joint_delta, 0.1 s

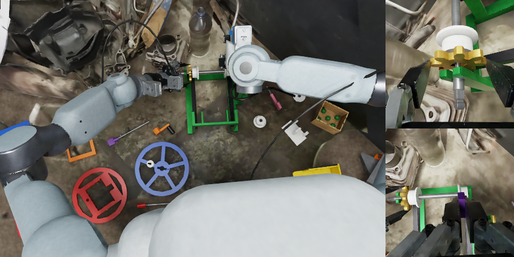R joints 4 51 -63 104 125 -10 68, 515 -106 289, 46 -1 -89, -4 -100 0, 7. L joints 17 -55 59 -63 -7 -16 13, 541 25 142, 37 -72 -59, -83 3 -56, 62. Camera 104 48 1194, 22 -2 -98, -9 -100 0

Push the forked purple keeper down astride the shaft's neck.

R500500500500500500500493 L500497501496500507500459
